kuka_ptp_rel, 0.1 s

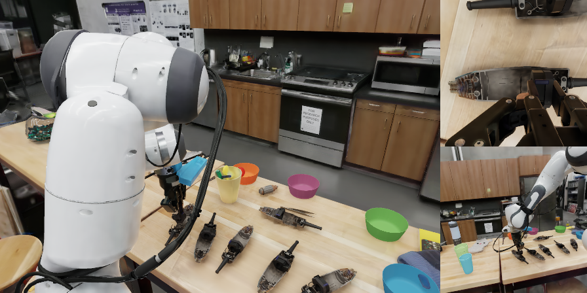R joints -19 15 47 -132 -26 138 -55, 452 234 69, 1 -12 -99, -98 -22 1, 20. Camera -125 -305 676, 76 48 -43, 52 -85 -4

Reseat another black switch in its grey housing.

PTP_REL {A1 -0.12, A2 -0.11, A3 0.07, A4 -0.16, A5 0.19, A6 0.26, A7 -0.18}
GRIP(0.0)
